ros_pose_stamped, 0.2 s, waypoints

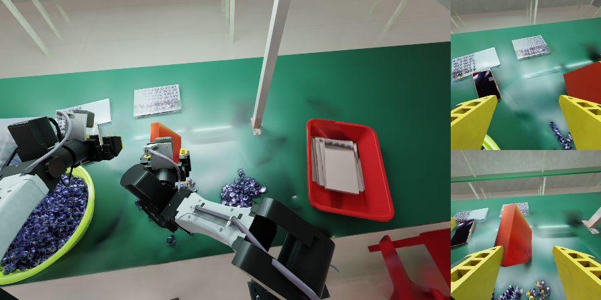R 404 32 173, 94 -8 -33, -10 -99 -4, 72. L 490 221 186, 75 -27 -60, -31 -95 3, 94. Camera 68 -68 705, 50 -11 -86, -21 -98 0
right_pose: {position: {x: 0.4042, y: 0.0317, z: 0.1734}, orientation: {x: 0.815, y: -0.051, z: 0.577, w: 0.014}}
right_gripper: {position: 0.0720}
left_pose: {position: {x: 0.4899, y: 0.2212, z: 0.1862}, orientation: {x: 0.885, y: -0.136, z: 0.437, w: 0.085}}
left_gripper: {position: 0.0937}

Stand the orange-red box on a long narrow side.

right_pose: {position: {x: 0.3992, y: 0.0304, z: 0.1627}, orientation: {x: 0.815, y: -0.035, z: 0.578, w: 0.014}}
right_gripper: {position: 0.0717}
left_pose: {position: {x: 0.4898, y: 0.2214, z: 0.1863}, orientation: {x: 0.885, y: -0.136, z: 0.437, w: 0.084}}
left_gripper: {position: 0.0939}
